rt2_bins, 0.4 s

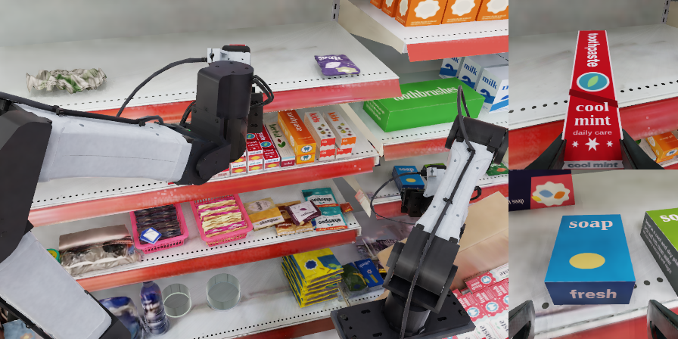R 405 -534 -145, 92 -18 -34, -21 -98 -5, 73. L 330 -32 254, 96 -25 -14, -25 -97 0, 30. Camera -304 86 605, 76 -19 -63, -24 -97 0

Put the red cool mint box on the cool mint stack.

0 97 166 174 127 130 136 1 55 98 92 114 124 121 190
